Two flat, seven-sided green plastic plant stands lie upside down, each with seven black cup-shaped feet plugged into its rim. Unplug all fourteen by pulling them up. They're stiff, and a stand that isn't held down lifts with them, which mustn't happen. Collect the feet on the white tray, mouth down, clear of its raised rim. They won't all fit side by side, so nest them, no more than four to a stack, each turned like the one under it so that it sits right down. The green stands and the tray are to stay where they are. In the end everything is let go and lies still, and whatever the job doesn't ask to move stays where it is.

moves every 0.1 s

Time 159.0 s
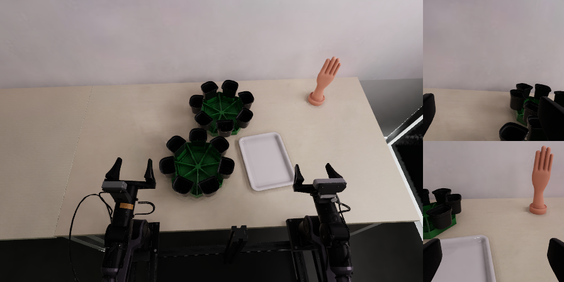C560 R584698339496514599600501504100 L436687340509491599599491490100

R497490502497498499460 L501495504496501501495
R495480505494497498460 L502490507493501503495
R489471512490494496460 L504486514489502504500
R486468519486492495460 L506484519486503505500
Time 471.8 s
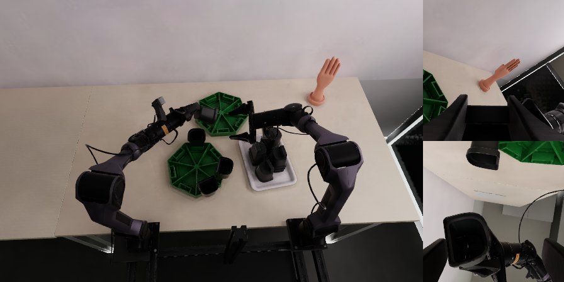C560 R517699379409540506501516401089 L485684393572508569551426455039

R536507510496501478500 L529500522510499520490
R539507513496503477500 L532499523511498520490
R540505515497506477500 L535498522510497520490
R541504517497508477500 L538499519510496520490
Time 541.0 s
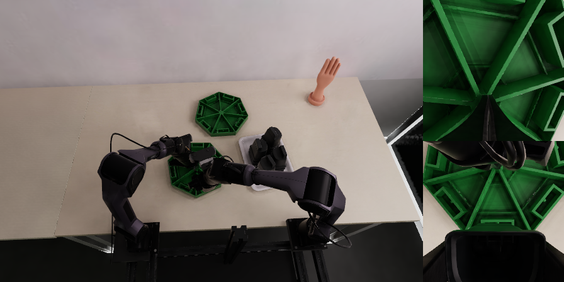C560 R495721337481595525591508540074 L484745360534594508594466506000

R497489513488511514490 L494471504497495498500
R494488515488513517490 L490465509496489494500
R492488517489513518490 L486467510494485490500
R493488519490514519490 L485468510492483488500
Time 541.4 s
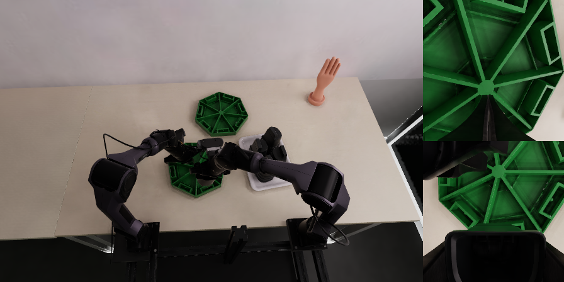C560 R494717342468593516593528523074 L479735361537593507591462517000

R496489520490515518490 L486468509491482486540
R498490520490515517490 L487468508491482485540
R499490521491515517490 L489467506492483484540
R500489521491516517490 L491466506492483483531
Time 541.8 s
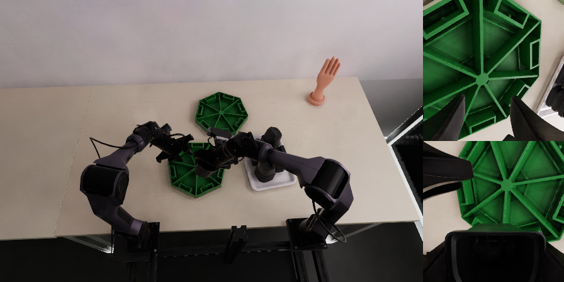C560 R494713349453588512588547503074 L473726363549587506579453539051

R502488522491516517490 L493465506493484482517
R504488522490517516490 L495464506493485481506
R505488522490517516490 L497464507495486480500
R506487521490517516490 L498463507495487480500
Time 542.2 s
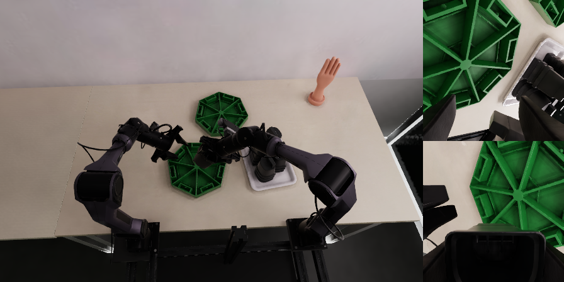C560 R495709356441579512577561481074 L470716364563577509561444556062

R507487521491516516490 L500463510497487479500
R507486521491516516490 L500462512498487479500
R508485522491516517490 L501463519501486479500
R509485522491516517490 L501465524503485479500
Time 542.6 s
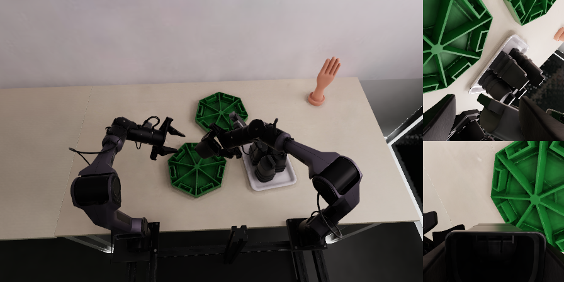C560 R498704362429569516560570461074 L470706367576563517539435566062

R511484523491517517490 L504466527504486479500
R512483524491517517490 L507466528504487478500
R514482525492517516490 L517467527503491478500
R515482526493516516490 L526470527503495477500
